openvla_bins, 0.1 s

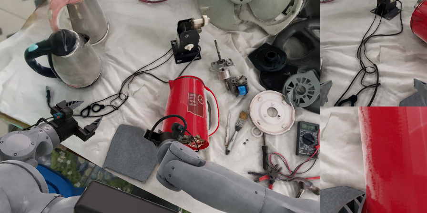R 7 91 852, -13 -20 97, 87 44 21, 5. L -221 16 818, 49 -42 76, 80 57 -20, 83. Camera 942, 0 -31 -95

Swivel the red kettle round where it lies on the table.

128 128 128 128 128 128 0 128 128 128 128 128 128 255
